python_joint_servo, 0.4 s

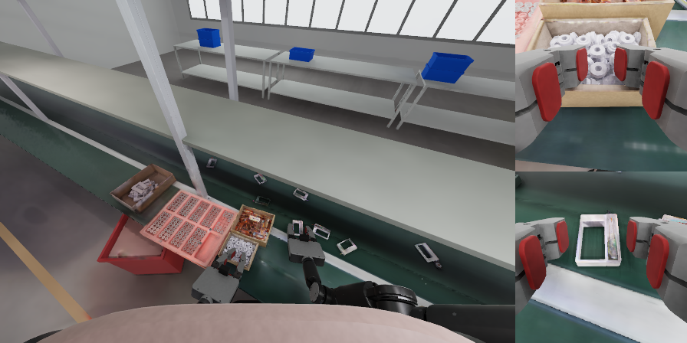R joints -84 113 -165 -8 -84 -53 -19, 509 -234 28, 80 -10 -59, -15 -99 -4, 78. L joints -53 -121 112 -74 -44 -9 85, 365 88 50, 77 -30 -57, -38 -92 -3, 40. Torso joints 265. Base. Camera 80 2 940, 69 -1 -73, 0 -100 1
right.servo_j([-1.461, 1.977, -2.883, -0.133, -1.470, -0.932, -0.339])
right.gripper.move(0.078)
left.servo_j([-0.933, -2.115, 1.953, -1.291, -0.768, -0.165, 1.485])
left.gripper.move(0.040)
torso.move(0.265)
base.move(0.000, 0.000, 0.000)

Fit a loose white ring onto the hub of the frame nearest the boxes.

right.gripper.move(0.077)
left.servo_j([-0.943, -2.115, 1.946, -1.286, -0.770, -0.161, 1.488])
left.gripper.move(0.039)
